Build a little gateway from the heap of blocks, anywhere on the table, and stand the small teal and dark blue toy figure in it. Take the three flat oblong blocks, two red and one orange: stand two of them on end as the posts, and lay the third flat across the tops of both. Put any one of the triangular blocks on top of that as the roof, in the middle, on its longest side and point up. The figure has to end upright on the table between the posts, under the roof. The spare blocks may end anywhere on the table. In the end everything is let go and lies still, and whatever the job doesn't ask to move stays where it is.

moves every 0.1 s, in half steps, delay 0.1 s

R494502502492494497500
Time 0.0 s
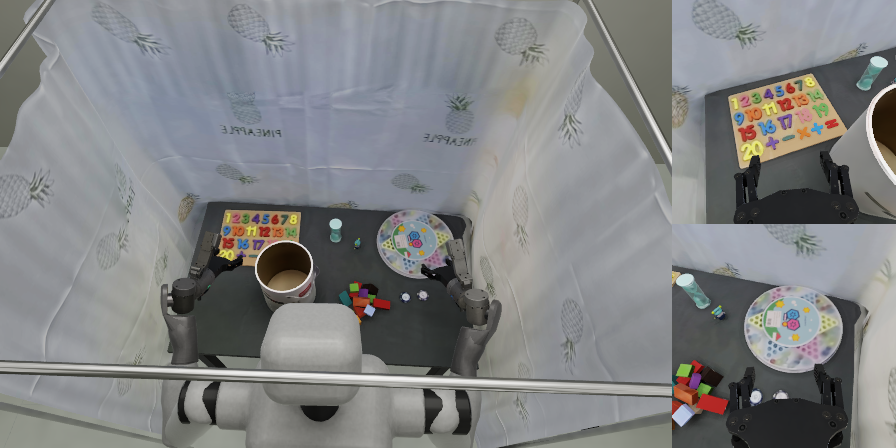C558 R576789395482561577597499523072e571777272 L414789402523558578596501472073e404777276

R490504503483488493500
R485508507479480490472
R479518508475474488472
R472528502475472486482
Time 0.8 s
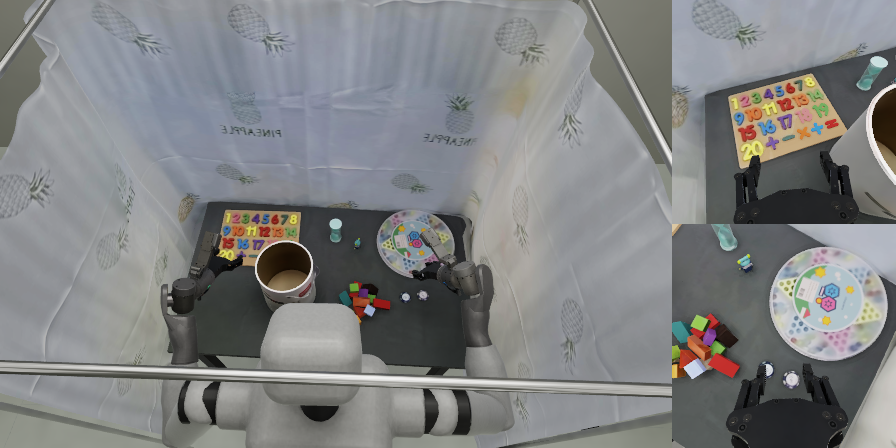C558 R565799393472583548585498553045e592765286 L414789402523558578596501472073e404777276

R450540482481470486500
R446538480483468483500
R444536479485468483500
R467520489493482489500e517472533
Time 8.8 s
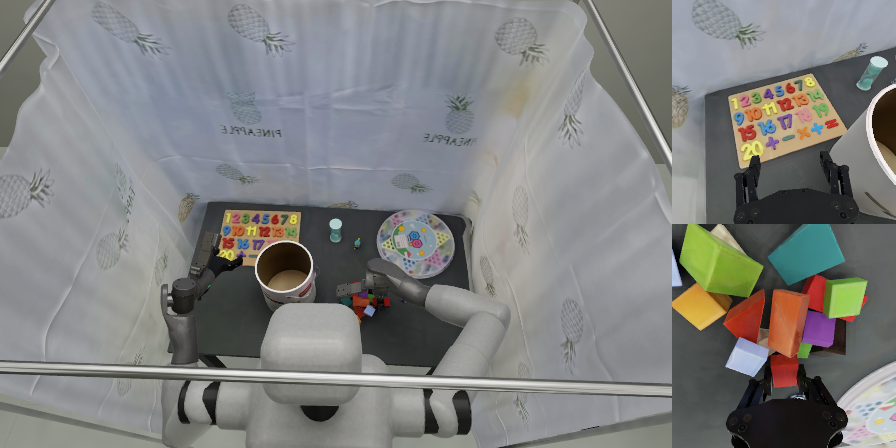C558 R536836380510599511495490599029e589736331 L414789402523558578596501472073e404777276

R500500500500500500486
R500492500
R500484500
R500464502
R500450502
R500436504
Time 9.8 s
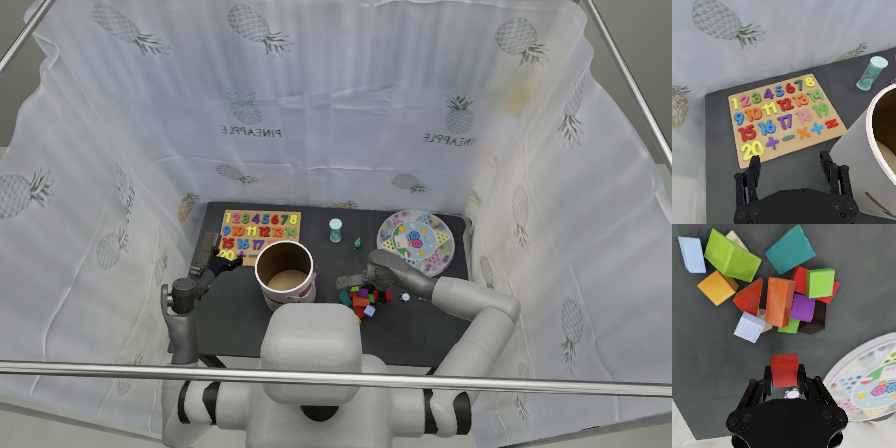C558 R536822380510599511495490599029e592728331 L414789402523558578596501472073e404777276

hold
R500492504500506506490
R499486508503512512490
R497482530506516522490
R492484545505518532490
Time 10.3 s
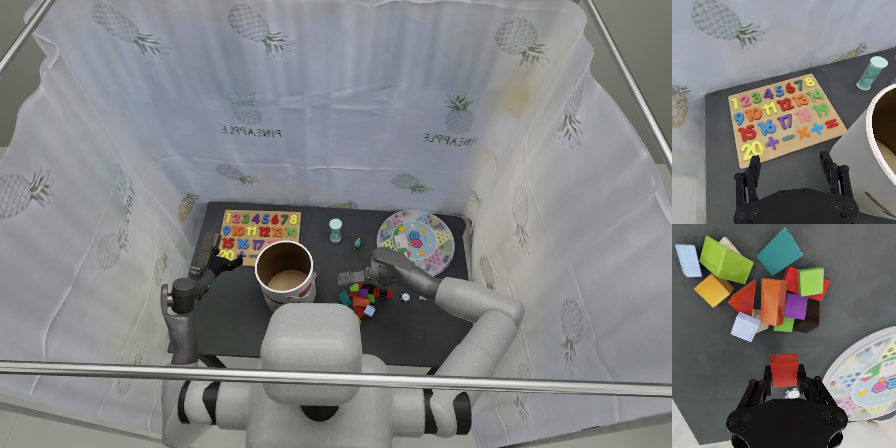C558 R536819382504599512501488599029e594729329 L414789402523558578596501472073e404777276

R495488565507520534490
R496494571509518533490
R492500571509516533490
R494504571509516533490
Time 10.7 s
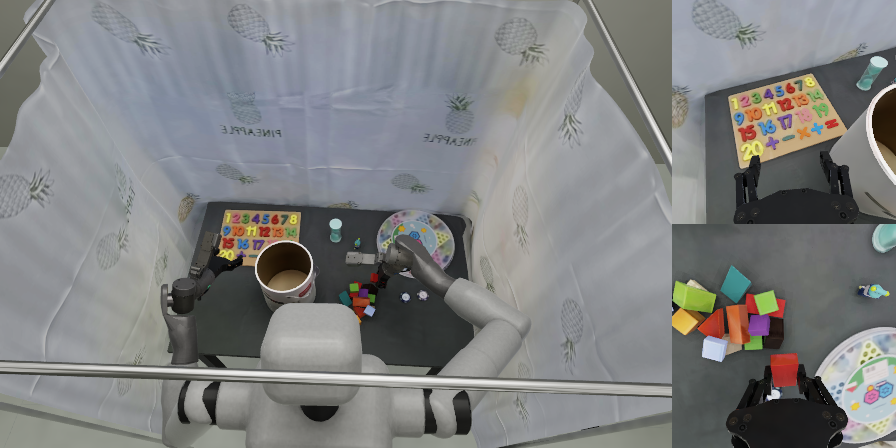C558 R533817394482597518516485598029e597733325 L414789402523558578596501472073e404777276

R498504542506510520490
R495506541506510520490
R485506557508510529490
R489512565509514533490
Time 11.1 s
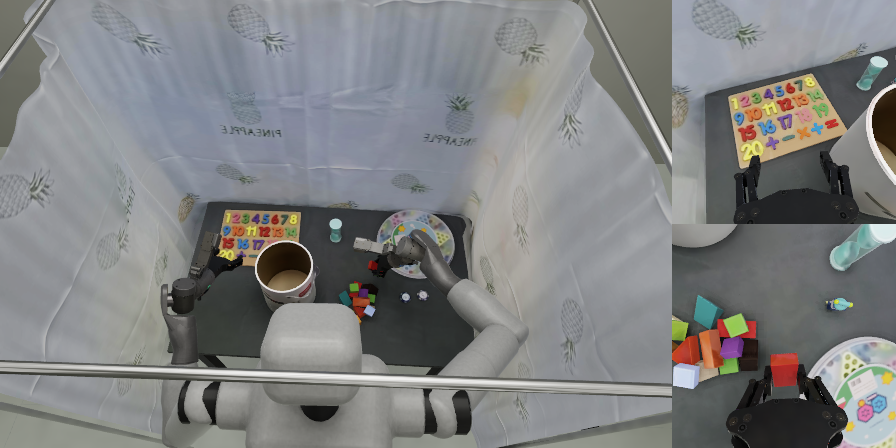C558 R531817405465590525526484595029e596738323 L414789402523558578596501472073e404777276

R487516561509516533490
R487518557511516533490
R486520553511516533490
R490524547509516533490
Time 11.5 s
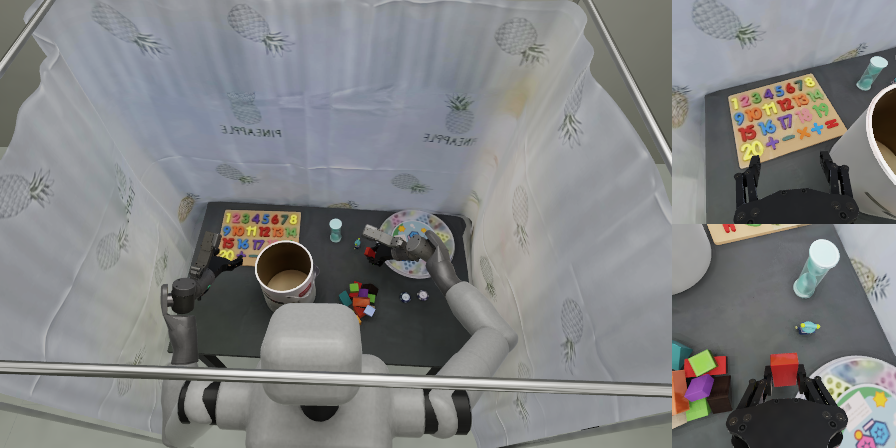C558 R528818419447577536539484591029e591744323 L414789402523558578596501472073e404777276

R490526543509516533490
R496520524504510520490e470532497
R495520516501512518490
R490514523506514526490
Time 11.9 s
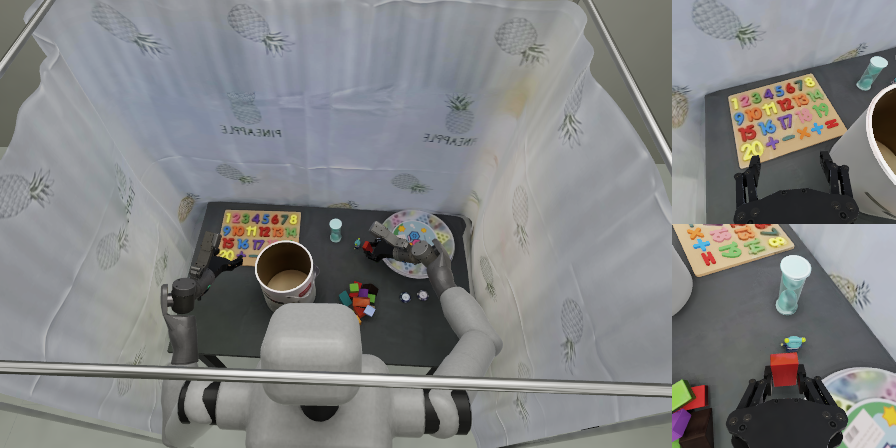C558 R526822426437563545550488586029e585751323 L414789402523558578596501472073e404777276

R493522517504512520490
R497522512501512516490
R495516510501512518490
R497518506501512516490
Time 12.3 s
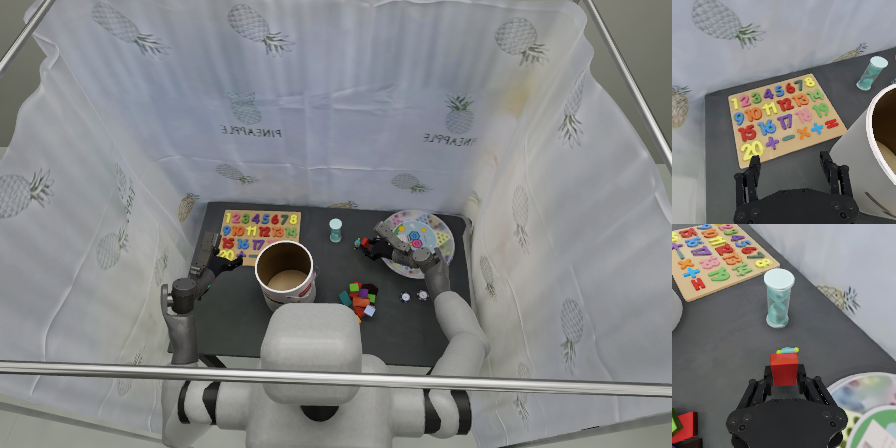C558 R524824430433552553558493581029e579756323 L414789402523558578596501472073e404777276

R499516506501510512490
R498512504501506510490
R498512502501508510490
R498514502501510510490
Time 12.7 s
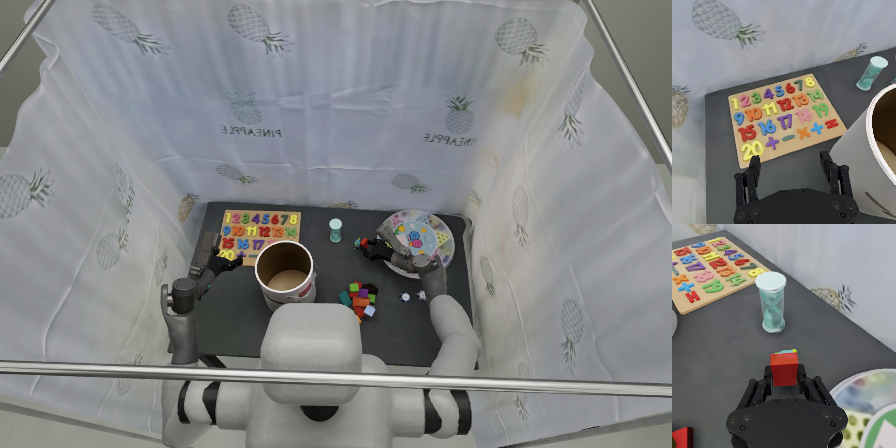C558 R523826431432545557563497577029e575758323 L414789402523558578596501472073e404777276

R498514498499508510490
R498510498499504506490
R500506500
hold
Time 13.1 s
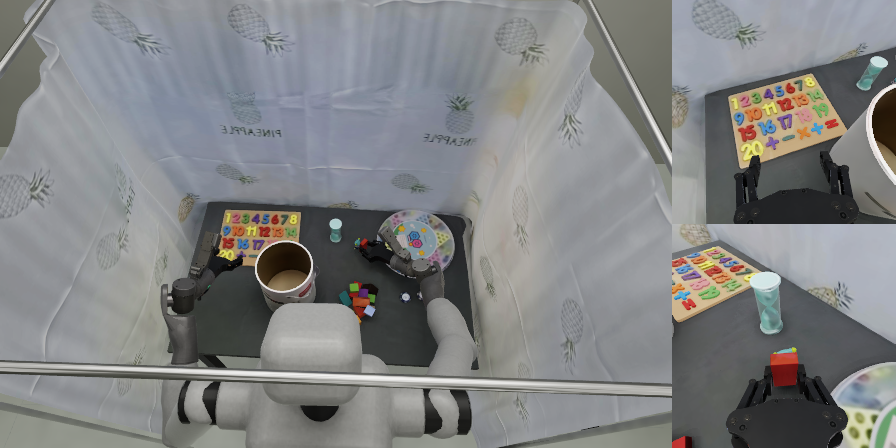C558 R523828431432542560567501575029e573760323 L414789402523558578596501472073e404777276

hold
hold
hold
R498504502
R498508504
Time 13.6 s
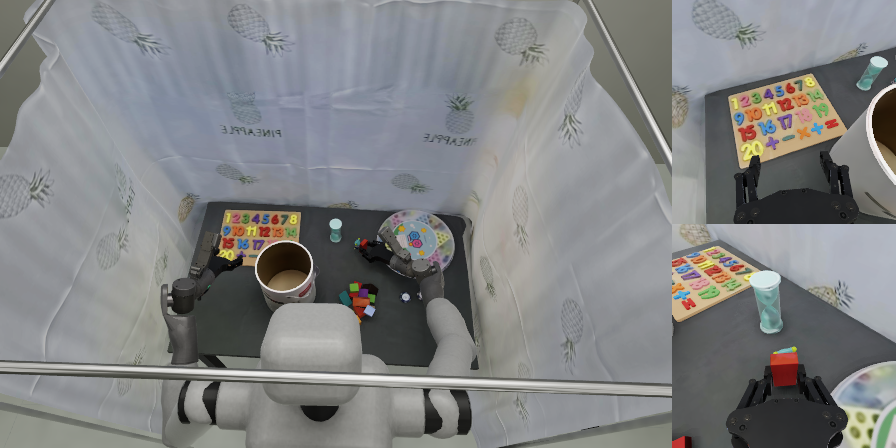C558 R523828431432542560567501574029e572760323 L414789402523558578596501472073e404777276

R498512504
R498510504
R498510502500502500490
R498510502
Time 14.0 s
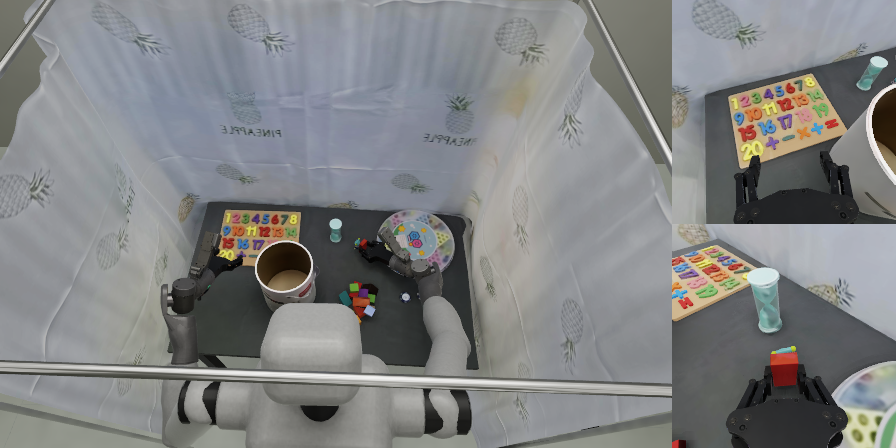C558 R522830432432541561567501574029e569759325 L414789402523558578596501472073e404777276

R500508500
R500504500
R502502500500500498516
R500502500500500500516
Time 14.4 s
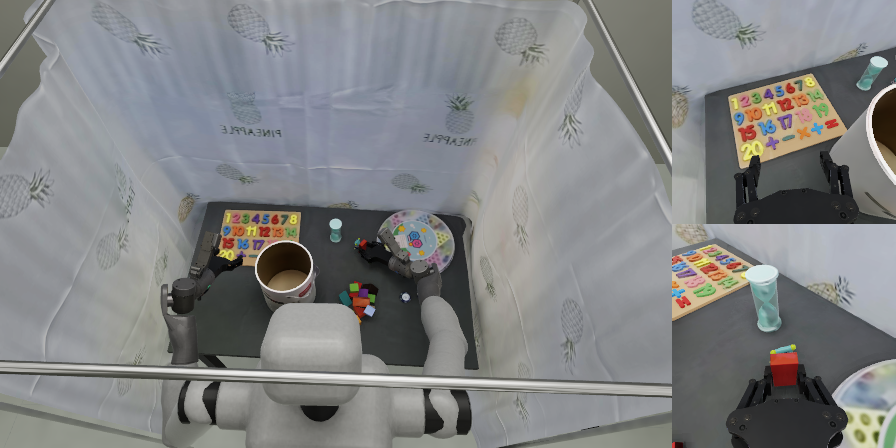C558 R522831432433541561567501574030e568759326 L414789402523558578596501472073e404777276

R500502498500500500513
hold
hold
hold
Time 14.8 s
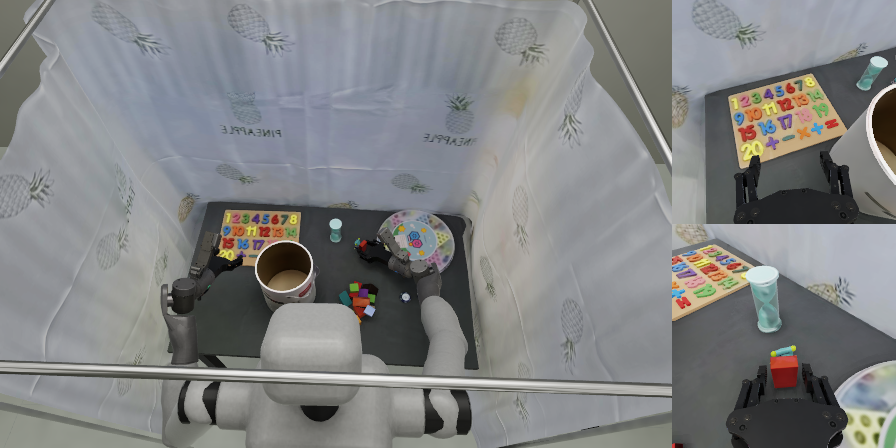C558 R522831433432541561567501574044e568759325 L414789402523558578596501472073e404777276

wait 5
R504490496
R509480493
R517464487
R520454480
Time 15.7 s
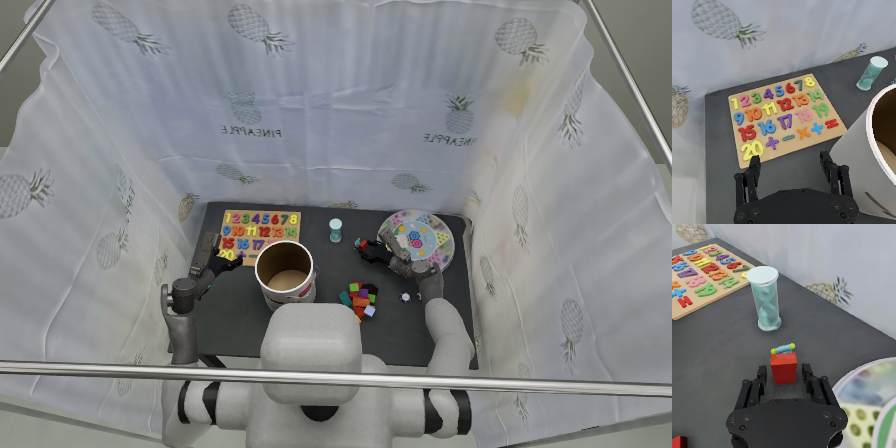C558 R524829431433542561568501574044e573760323 L414789402523558578596501472073e404777276

R518456495496502502524
R511462513492506503524
R508436529484512503516
R515410537480516504500
